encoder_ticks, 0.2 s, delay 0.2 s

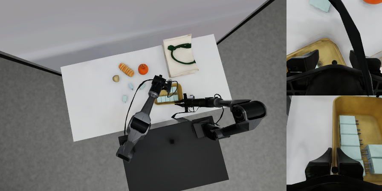R joints -5 121 -26 99 51 -3, 230 -127 63, 12 78 -61, 99 -11 5, 8. L joints -38 139 -114 -2 66 84, 392 -1 96, 5 -8 -100, 86 -51 8, 71. Camera 291 124 895, 6 -1 -100, -20 -98 -1
1992,3422,1751,3175,2632,2012,8,1615,3629,754,2026,2796,3004,71

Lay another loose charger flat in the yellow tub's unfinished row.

1992,3422,1751,3175,2632,2012,2,1679,3621,760,2067,2821,3207,72
